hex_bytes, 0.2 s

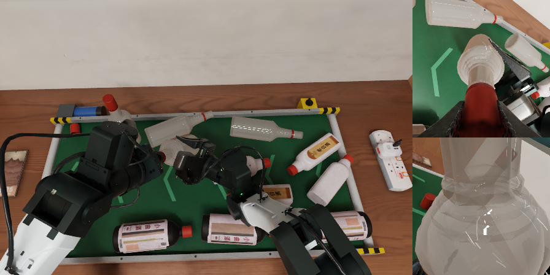R -95 650 316, -86 8 51, 35 -62 70, 65. L -127 553 245, 28 76 59, 84 -49 23, 28. Camera 843, -2 88 48, 100 2 0

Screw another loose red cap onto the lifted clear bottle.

7FD7F07FD8098087FABEE7F07FF7FD8007FDC82FFF
